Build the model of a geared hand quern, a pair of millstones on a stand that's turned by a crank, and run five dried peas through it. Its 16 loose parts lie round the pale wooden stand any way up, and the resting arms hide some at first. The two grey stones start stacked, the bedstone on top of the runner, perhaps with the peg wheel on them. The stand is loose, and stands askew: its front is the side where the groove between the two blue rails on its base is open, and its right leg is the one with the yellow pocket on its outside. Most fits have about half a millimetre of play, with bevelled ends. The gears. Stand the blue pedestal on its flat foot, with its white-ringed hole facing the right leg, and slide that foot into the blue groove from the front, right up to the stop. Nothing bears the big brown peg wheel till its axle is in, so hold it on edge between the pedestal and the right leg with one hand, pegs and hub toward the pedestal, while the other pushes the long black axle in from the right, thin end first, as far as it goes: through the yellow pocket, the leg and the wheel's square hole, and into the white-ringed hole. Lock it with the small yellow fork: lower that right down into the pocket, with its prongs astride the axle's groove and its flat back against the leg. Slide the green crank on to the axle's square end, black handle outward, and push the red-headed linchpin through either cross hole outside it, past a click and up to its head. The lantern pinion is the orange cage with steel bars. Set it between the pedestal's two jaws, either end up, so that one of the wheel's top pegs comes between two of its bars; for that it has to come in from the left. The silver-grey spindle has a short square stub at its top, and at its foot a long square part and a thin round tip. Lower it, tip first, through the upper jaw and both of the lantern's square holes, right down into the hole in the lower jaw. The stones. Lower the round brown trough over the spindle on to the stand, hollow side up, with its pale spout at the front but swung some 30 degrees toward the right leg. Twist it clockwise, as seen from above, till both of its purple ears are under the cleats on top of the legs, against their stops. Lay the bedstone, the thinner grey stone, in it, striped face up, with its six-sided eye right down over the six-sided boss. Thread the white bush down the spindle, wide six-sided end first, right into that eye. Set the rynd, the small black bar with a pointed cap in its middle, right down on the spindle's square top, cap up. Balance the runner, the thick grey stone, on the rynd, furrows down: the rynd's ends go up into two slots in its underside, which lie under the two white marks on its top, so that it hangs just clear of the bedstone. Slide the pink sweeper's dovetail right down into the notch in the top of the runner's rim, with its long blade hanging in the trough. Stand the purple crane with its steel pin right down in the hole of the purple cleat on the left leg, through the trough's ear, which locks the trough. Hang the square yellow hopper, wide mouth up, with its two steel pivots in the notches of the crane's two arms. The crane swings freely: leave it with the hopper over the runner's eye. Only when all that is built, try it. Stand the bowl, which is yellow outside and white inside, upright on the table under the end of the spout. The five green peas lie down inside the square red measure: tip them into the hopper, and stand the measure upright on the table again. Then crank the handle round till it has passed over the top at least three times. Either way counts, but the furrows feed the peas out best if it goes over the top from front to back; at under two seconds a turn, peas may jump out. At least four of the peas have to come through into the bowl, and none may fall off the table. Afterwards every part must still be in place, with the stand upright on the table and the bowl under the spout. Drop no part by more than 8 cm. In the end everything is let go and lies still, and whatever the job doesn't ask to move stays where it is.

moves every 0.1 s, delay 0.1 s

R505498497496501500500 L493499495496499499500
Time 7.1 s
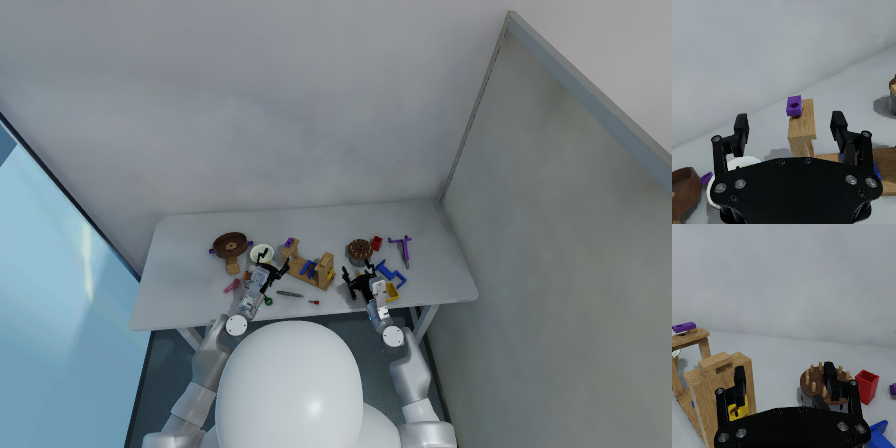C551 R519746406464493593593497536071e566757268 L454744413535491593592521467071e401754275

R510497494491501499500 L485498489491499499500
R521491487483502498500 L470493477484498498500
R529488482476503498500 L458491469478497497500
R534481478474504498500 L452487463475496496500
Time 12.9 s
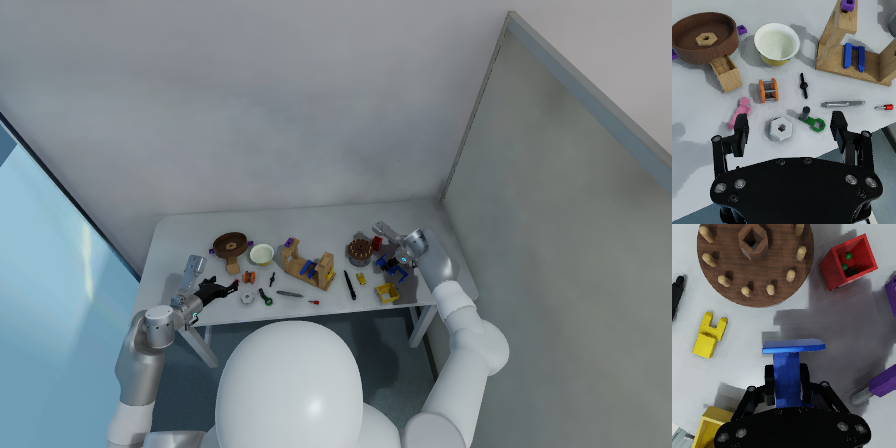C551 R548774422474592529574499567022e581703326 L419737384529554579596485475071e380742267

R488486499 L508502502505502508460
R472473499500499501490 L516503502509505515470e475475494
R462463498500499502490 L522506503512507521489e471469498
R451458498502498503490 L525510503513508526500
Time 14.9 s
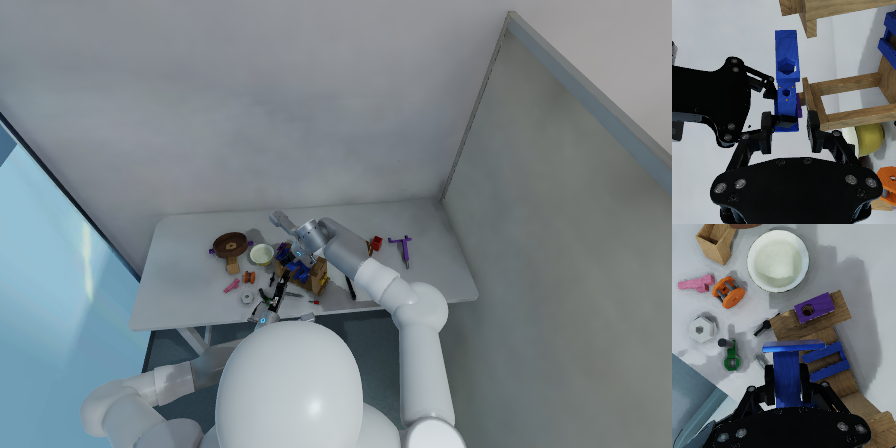C551 R461749410461588528571509570022e545689338 L465749397526500597483598504029e379726298

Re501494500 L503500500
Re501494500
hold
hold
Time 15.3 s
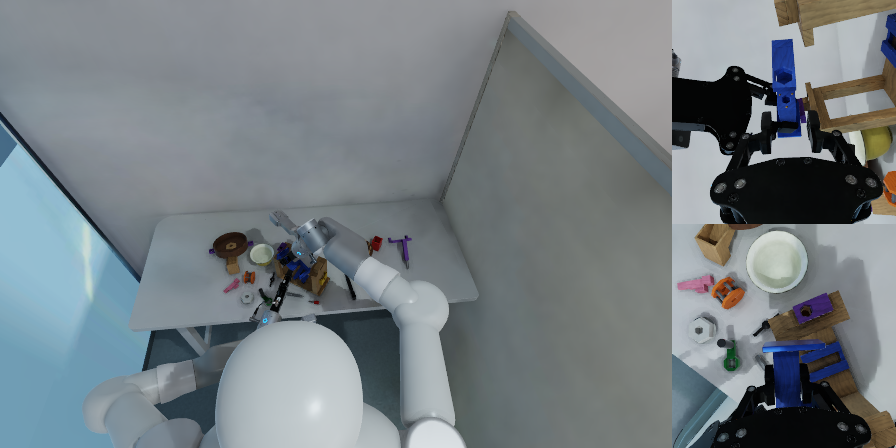C551 R462749410461587529571509570022e545688338 L465749397526500597482598505029e380726299

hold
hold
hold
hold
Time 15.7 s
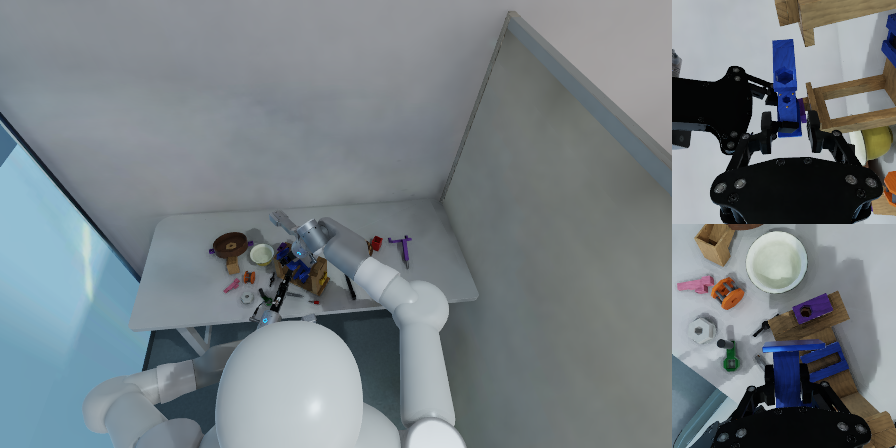C551 R461749410461587529571509570022e545688338 L465749397526500597482598505029e380726299

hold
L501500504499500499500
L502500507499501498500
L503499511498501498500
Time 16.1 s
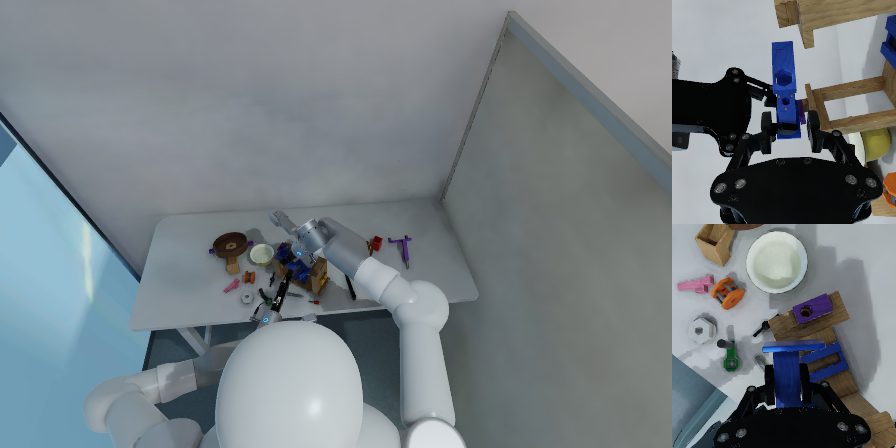C551 R461749410461587529571509570022e545688338 L466749398527500596483598504029e380726300

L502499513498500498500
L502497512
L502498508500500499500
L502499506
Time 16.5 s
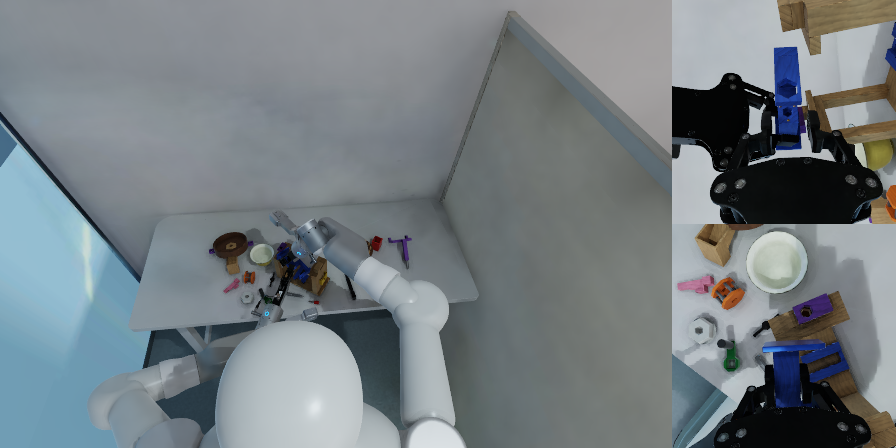C551 R461749410461587529571509570022e545688338 L467749403527501596485599503029e382726302

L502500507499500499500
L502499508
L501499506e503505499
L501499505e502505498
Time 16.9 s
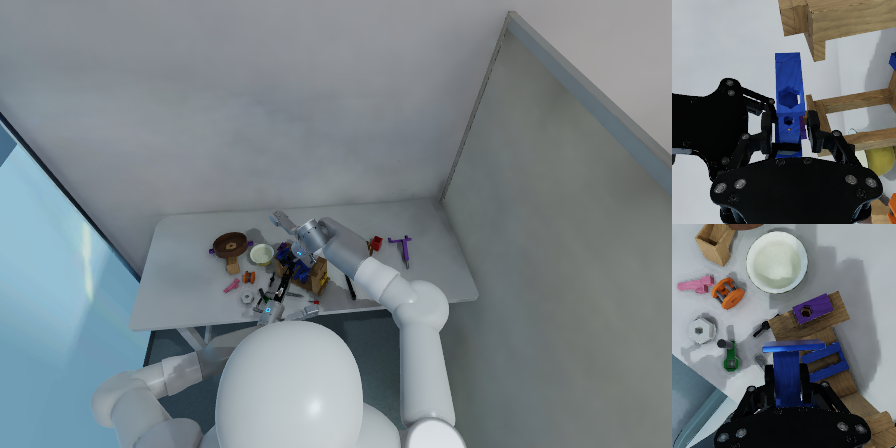C551 R461749410461587529571509570022e545688338 L467748405527502596485599502029e383727302

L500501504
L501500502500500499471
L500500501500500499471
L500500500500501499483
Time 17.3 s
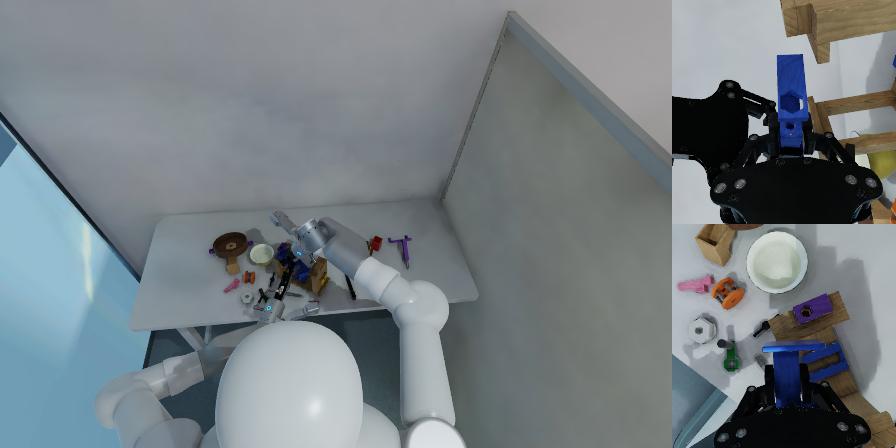C551 R461749410461587529571509570022e545688338 L467748406527502596486599502017e384728302

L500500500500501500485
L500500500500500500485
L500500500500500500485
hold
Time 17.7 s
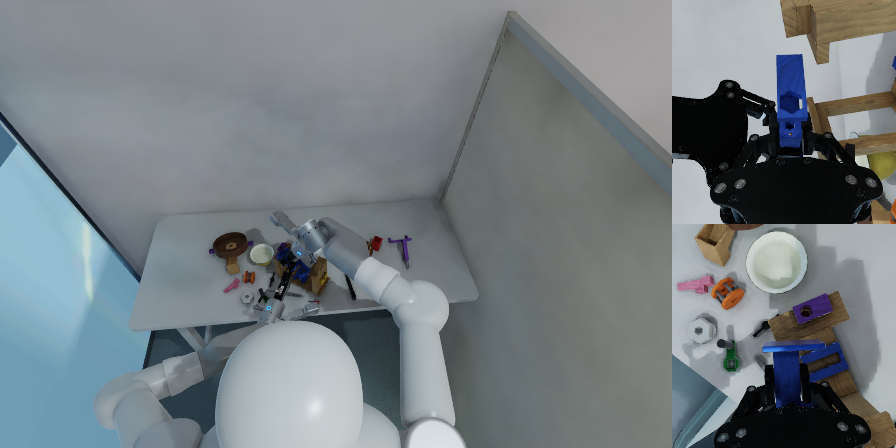C551 R461749410461587529571509570022e545688338 L467748406527502596486599502017e384728302

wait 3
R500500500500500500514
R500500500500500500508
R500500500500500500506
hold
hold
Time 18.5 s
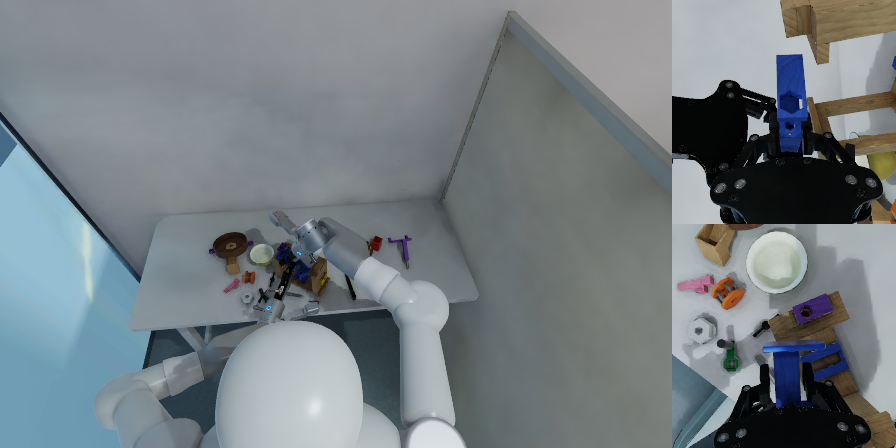C551 R461749410461587529571509570030e545687338 L467748406527502596486599502017e384728302

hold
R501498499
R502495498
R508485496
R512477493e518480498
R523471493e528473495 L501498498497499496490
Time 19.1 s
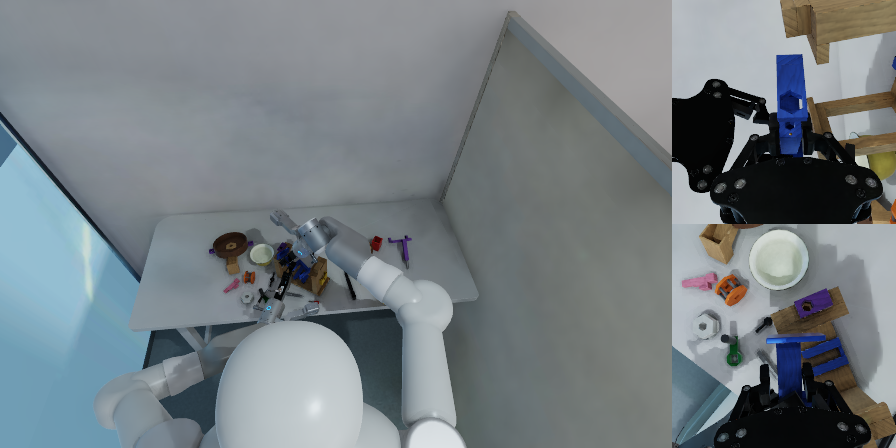C551 R463744408460587527571511570030e550685337 L467748406527502596486599502017e384728302

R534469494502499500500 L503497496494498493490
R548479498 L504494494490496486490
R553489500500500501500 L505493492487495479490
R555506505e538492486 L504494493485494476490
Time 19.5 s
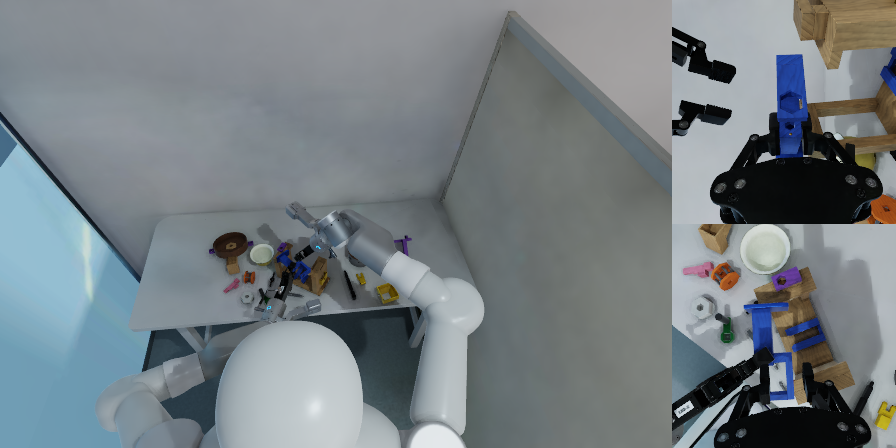C551 R480735407459586528570510570030e564678334 L469747404523510597506599488017e385731300

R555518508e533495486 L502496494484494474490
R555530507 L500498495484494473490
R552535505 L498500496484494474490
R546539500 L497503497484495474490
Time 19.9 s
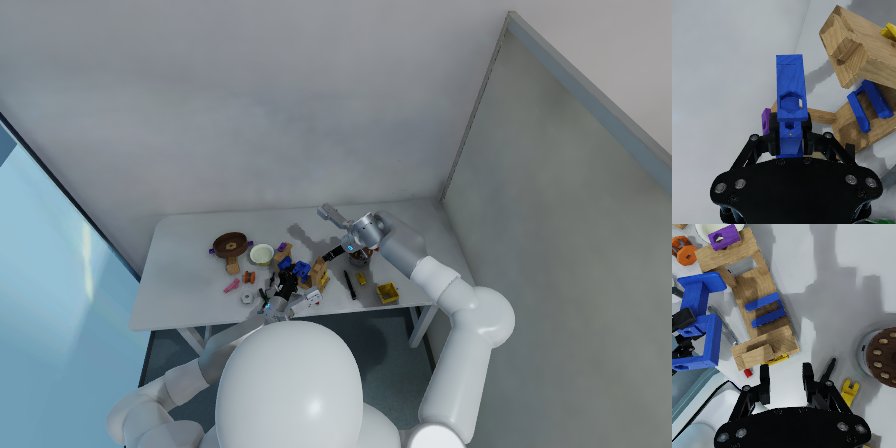C551 R504746411458586529570510571030e578679329 L469747402522526594548581466017e389739294

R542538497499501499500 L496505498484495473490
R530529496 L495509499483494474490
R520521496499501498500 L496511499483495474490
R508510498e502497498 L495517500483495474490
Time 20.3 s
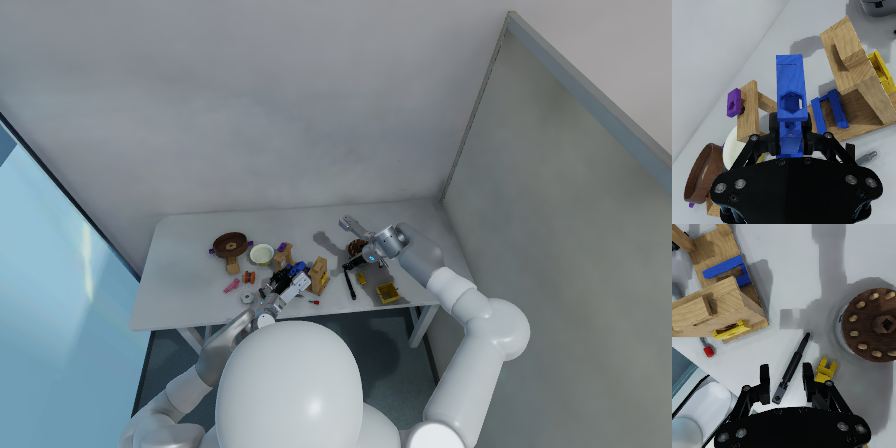C551 R515755410460587529571510570030e583682326 L468750401528537589574551456017e394746288

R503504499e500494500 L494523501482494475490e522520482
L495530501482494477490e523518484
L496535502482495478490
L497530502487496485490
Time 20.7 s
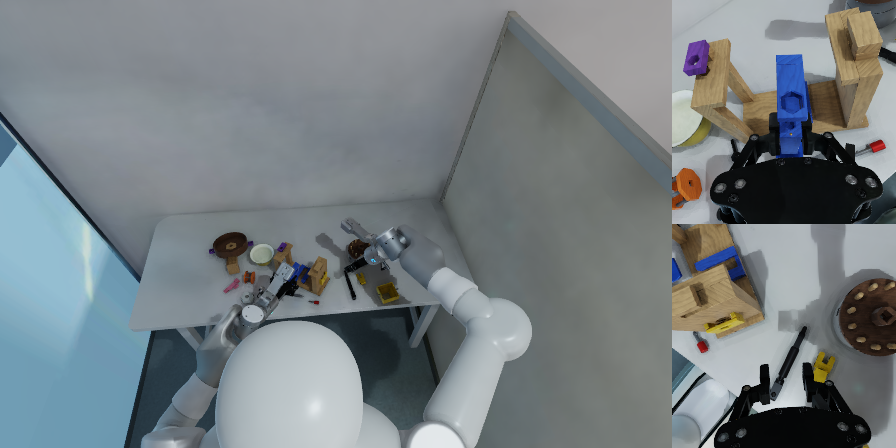C551 R515757410461587529571509570030e583681326 L466762401537547580588511454017e401752283

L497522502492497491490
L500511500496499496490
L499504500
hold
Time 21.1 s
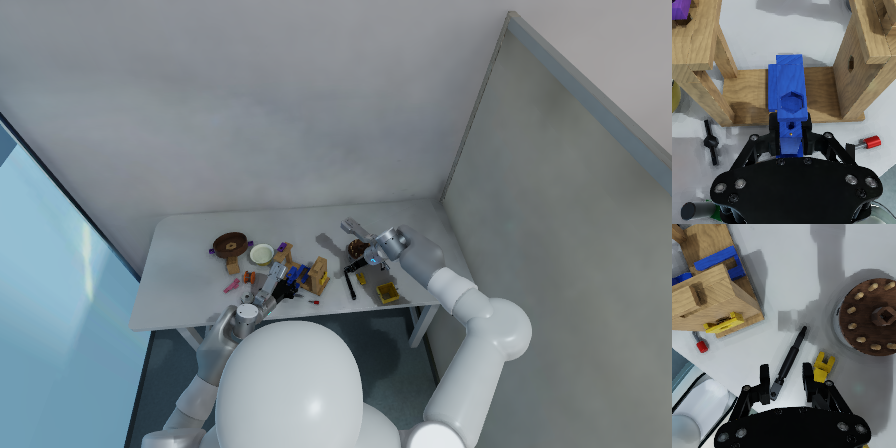C551 R515757410461587529571509570030e583681326 L465768402538550578590501456017e404754281

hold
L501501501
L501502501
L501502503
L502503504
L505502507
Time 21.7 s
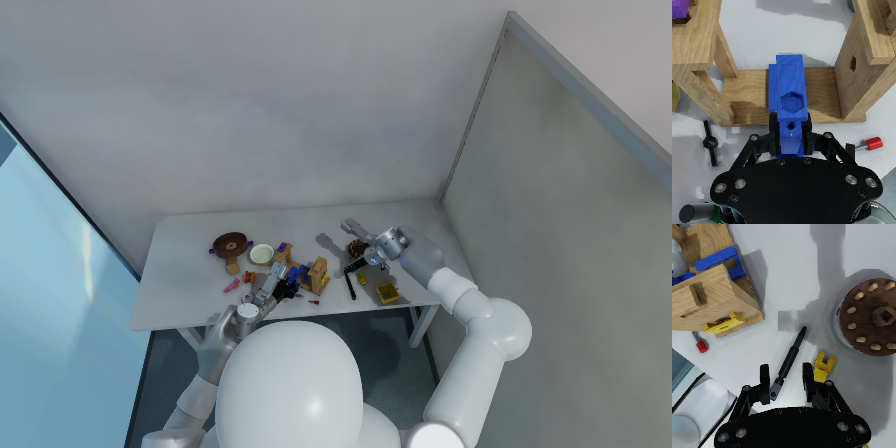C551 R515757410461587529571509570030e583681326 L465768403538550578590501456017e405754282

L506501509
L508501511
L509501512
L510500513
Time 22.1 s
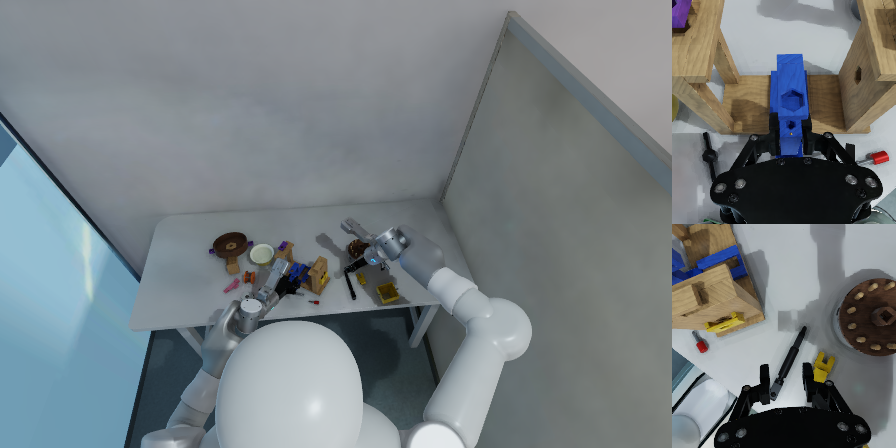C551 R515757410461587529571509570030e583681326 L468769408538550578590501456017e407753287

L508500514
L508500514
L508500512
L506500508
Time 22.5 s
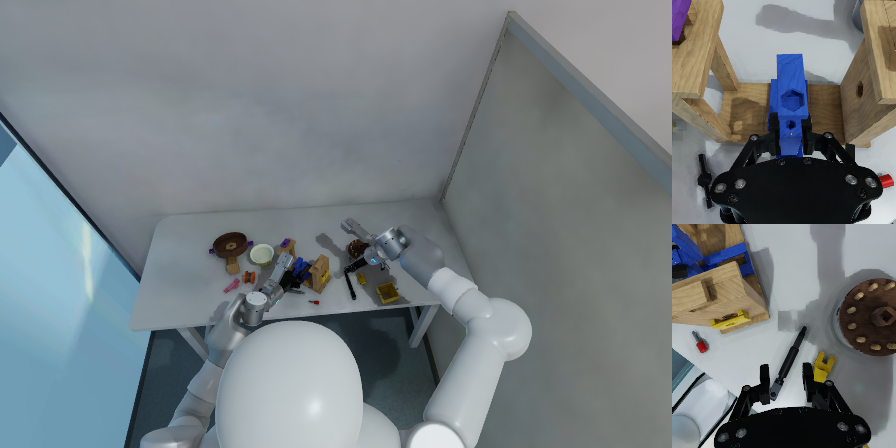C551 R515757410461587529571509570030e583681326 L470769413538550578590501456017e410752291

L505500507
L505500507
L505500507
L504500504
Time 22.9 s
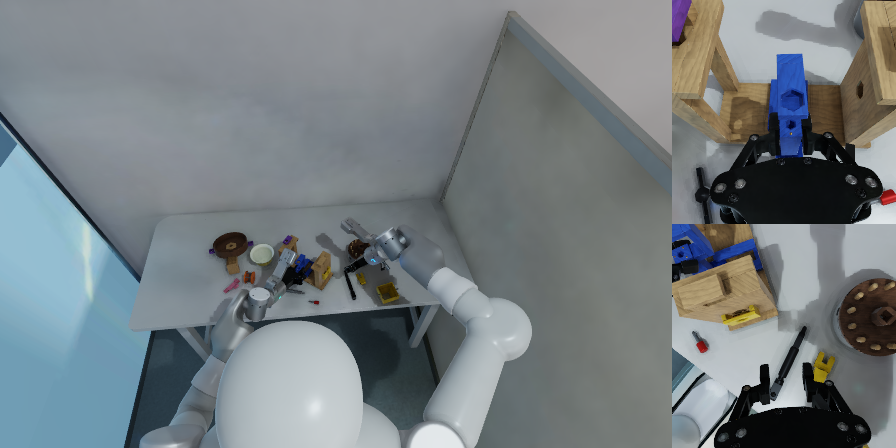C551 R515757410461587529571509570030e583681326 L472769416538550578590500456017e412751294

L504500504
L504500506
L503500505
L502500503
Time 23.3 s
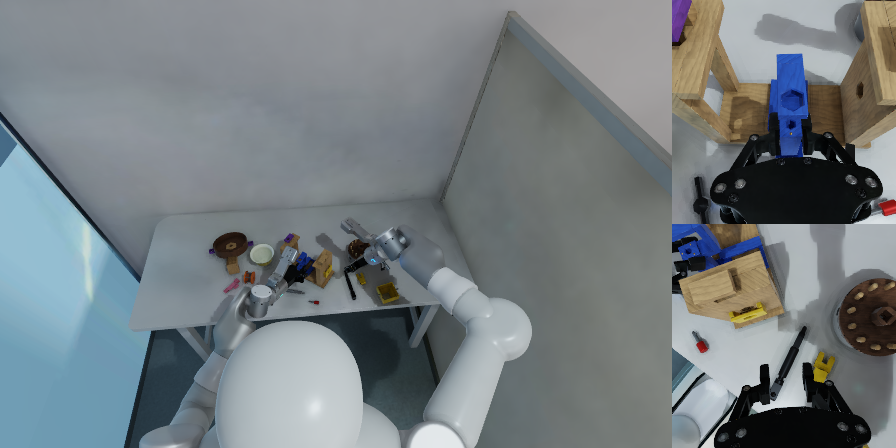C551 R515757410461587529571509570030e583681326 L473769417538550578590500456017e412751295

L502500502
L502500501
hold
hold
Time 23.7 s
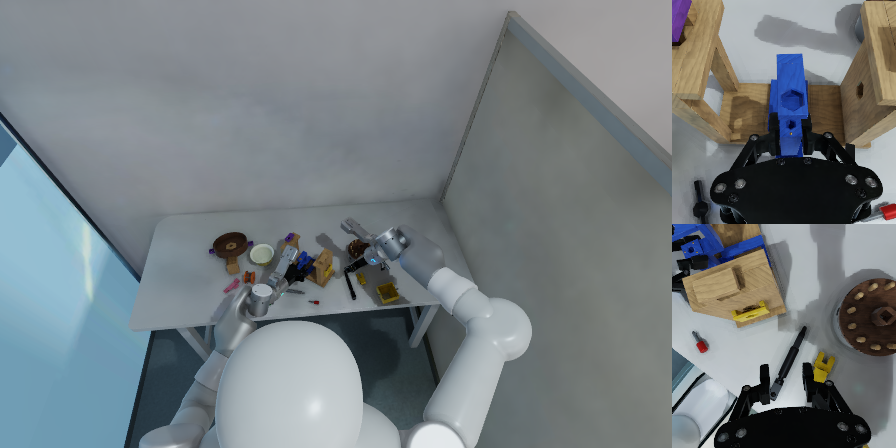C551 R515757410461587529571509570030e583681326 L473769418538550578590501456017e412750296

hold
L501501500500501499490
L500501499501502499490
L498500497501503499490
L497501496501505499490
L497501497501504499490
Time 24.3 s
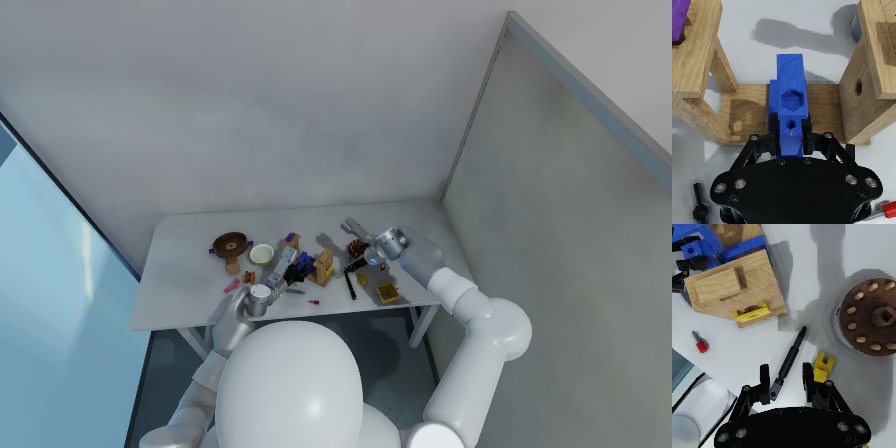C551 R515757410461587529571509570030e583681326 L472769417543548577587500452017e410750295

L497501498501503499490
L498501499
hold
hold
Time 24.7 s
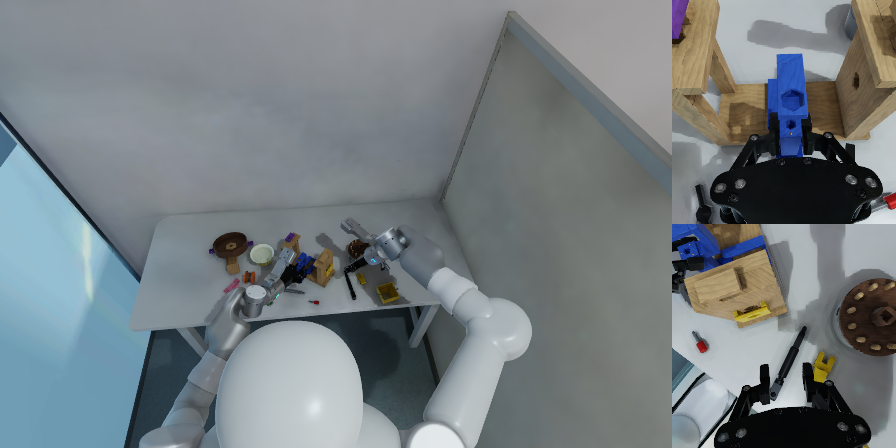C551 R515757410461587529571509570030e583681326 L472769417544547576586500450017e409749295

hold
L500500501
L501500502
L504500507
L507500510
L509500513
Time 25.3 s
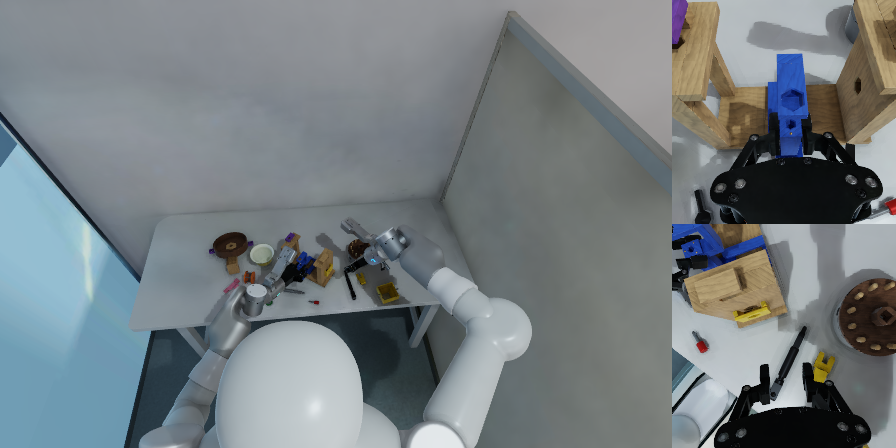C551 R515757410461587529571509570030e583681326 L474769420545547576586500450017e410749298

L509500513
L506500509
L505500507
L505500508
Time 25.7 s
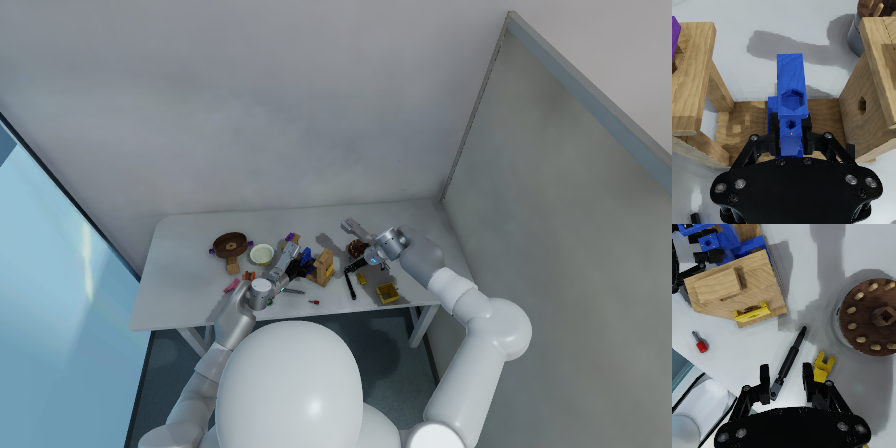C551 R515757410461587529571509570030e583681326 L476769423545547576586500450017e413747301

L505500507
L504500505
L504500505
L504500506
